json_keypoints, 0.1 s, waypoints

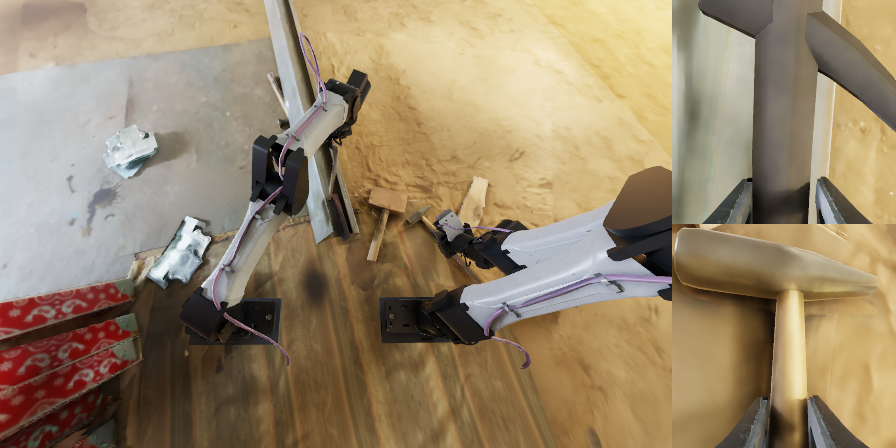R 239 -351 27, 57 23 -79, 57 -80 18, 19. L 563 13 108, 46 28 -84, 33 -93 -13, 29. Camera 61 -4 655, 31 -2 -95, -1 -100 2
{"right": {"points": [170.3, -378.2, 121.1, 228.2, -335.1, 23.3, 250.2, -366.3, 30.3]}, "left": {"points": [507.7, -20.8, 209.1, 570.8, -10.1, 104.6, 554.5, 35.7, 111.0]}}

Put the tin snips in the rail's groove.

{"right": {"points": [167.7, -378.6, 117.2, 228.9, -346.8, 18.5, 240.1, -362.9, 22.3]}, "left": {"points": [508.1, -21.3, 210.8, 566.5, 2.7, 108.3, 559.9, 21.4, 110.9]}}
